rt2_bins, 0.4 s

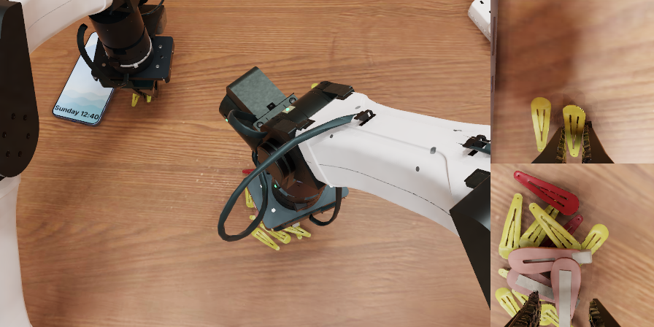R 262 -26 31, 13 6 -99, 46 -89 0, 32. L 437 185 18, 5 1 -100, 0 -100 -1, 10. Camera -6 -24 699, 44 8 -90, 7 -100 -6

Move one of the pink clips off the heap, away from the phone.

0 127 128 126 127 130 127 170 128 128 128 128 128 128 255
